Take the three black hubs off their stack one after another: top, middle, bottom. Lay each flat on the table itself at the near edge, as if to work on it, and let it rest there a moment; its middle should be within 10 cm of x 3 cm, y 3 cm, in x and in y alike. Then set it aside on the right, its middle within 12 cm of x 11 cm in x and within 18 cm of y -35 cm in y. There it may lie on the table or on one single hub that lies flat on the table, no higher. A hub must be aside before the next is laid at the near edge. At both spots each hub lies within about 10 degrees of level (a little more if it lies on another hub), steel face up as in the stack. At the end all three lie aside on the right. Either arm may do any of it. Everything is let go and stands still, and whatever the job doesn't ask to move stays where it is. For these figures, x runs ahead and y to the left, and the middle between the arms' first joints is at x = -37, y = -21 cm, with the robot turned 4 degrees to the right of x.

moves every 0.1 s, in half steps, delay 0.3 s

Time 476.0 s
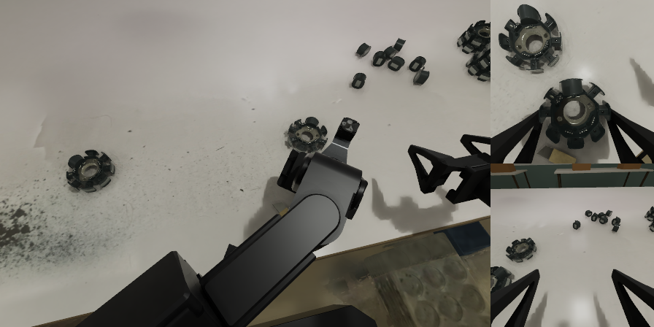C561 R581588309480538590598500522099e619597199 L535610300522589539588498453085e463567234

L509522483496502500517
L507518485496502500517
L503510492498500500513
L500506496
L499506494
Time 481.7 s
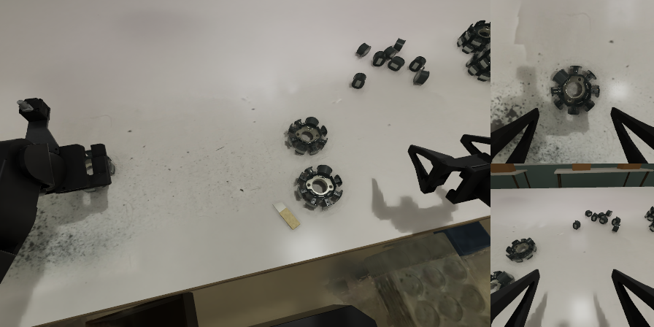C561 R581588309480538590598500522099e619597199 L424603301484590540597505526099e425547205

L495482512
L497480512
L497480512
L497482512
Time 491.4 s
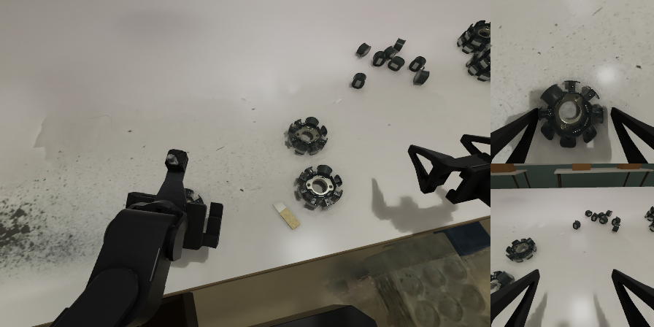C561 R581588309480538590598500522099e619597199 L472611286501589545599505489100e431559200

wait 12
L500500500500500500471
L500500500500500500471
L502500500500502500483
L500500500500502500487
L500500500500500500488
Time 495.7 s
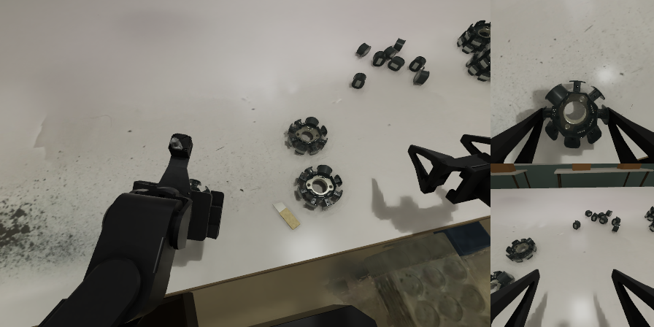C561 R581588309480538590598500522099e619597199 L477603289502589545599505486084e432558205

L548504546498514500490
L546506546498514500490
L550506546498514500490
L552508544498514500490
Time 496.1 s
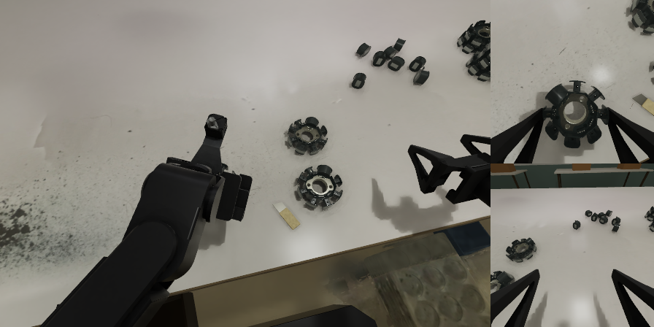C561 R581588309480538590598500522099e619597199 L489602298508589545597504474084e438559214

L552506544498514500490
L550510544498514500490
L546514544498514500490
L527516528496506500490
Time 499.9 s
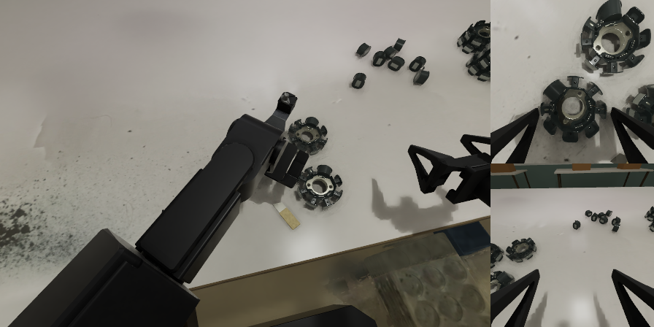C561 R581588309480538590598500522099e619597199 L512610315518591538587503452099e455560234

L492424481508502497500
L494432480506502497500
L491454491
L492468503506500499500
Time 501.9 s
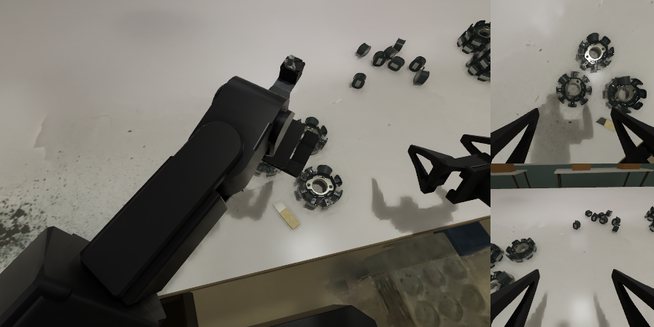C561 R581588309480538590598500522099e619597199 L510590311518589541587504452099e448555233

hold
hold
hold
hold
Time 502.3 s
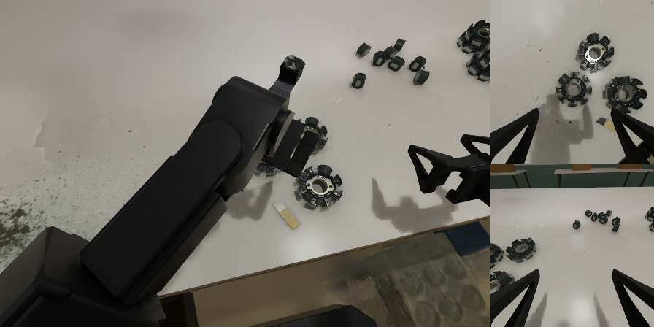C561 R581588309480538590598500522099e619597199 L510590311518589541587504452099e448555233

done
